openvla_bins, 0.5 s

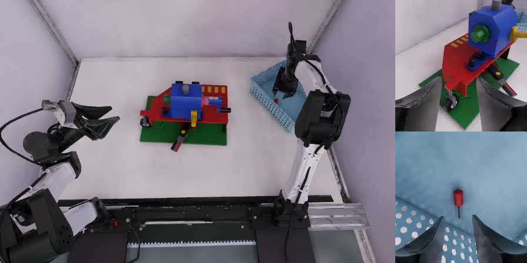R 356 -161 954, 14 11 98, 93 31 -17, 35. L -271 -56 692, 76 -63 18, 65 68 -34, 41. Camera 837, 1 -47 -88

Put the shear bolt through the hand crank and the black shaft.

131 138 147 124 122 129 105 128 128 128 128 128 128 122
